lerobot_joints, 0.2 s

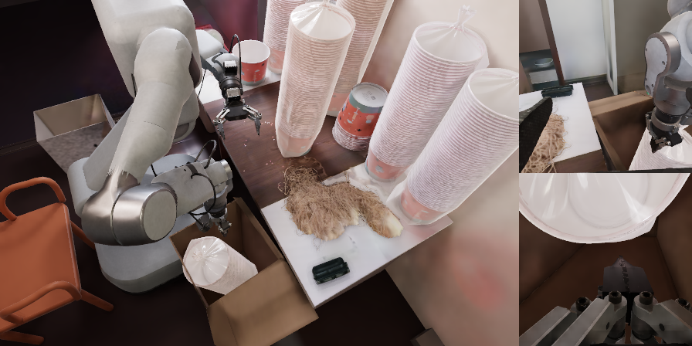R joints 40 -33 -146 128 -112 35 -44, 6 -385 -70, 3 -17 -98, -9 98 -17, 0. L joints 33 -59 47 -117 -31 8 28, 144 -242 221, -25 -96 -16, -97 25 0, 100. Camera -90 -791 919, 27 49 -83, 89 -45 2
{"right_j1.pos": 40.3, "right_j2.pos": -32.7, "right_j3.pos": -145.6, "right_j4.pos": 127.9, "right_j5.pos": -111.5, "right_j6.pos": 35.3, "right_j7.pos": -44.2, "right_grip.pos": 0, "left_j1.pos": 32.7, "left_j2.pos": -59.0, "left_j3.pos": 47.3, "left_j4.pos": -116.9, "left_j5.pos": -31.0, "left_j6.pos": 8.5, "left_j7.pos": 27.6, "left_grip.pos": 100}

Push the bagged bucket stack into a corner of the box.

{"right_j1.pos": 46.2, "right_j2.pos": -31.2, "right_j3.pos": -151.2, "right_j4.pos": 124.7, "right_j5.pos": -111.9, "right_j6.pos": 36.0, "right_j7.pos": -43.2, "right_grip.pos": 0, "left_j1.pos": 32.7, "left_j2.pos": -59.0, "left_j3.pos": 47.3, "left_j4.pos": -116.9, "left_j5.pos": -31.0, "left_j6.pos": 8.5, "left_j7.pos": 27.6, "left_grip.pos": 100}
